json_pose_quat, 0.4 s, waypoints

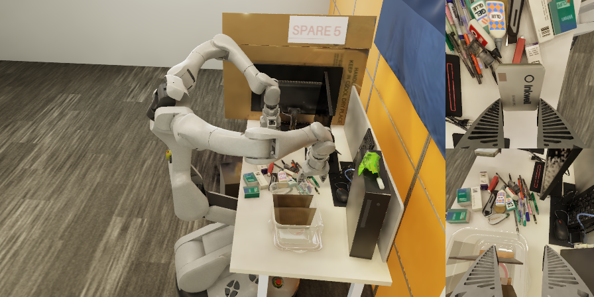R 267 -175 184, 14 41 -90, 98 -15 9, 94. L 216 242 120, 7 16 -98, -97 23 -3, 70. Base. Camera -363 -1379 1245, 17 81 -56, 98 -20 0
{"right": {"position": [0.267, -0.175, 0.184], "rotation": [0.108, -0.734, -0.642, -0.193], "gripper": 0.094}, "left": {"position": [0.216, 0.242, 0.120], "rotation": [0.078, -0.620, 0.780, 0.040], "gripper": 0.070}, "base": [0.000, 0.000, 0.000]}

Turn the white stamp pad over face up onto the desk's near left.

{"right": {"position": [0.268, -0.175, 0.185], "gripper": 0.095}, "left": {"position": [0.194, 0.313, 0.068], "rotation": [0.208, -0.545, 0.801, 0.130], "gripper": 0.060}}
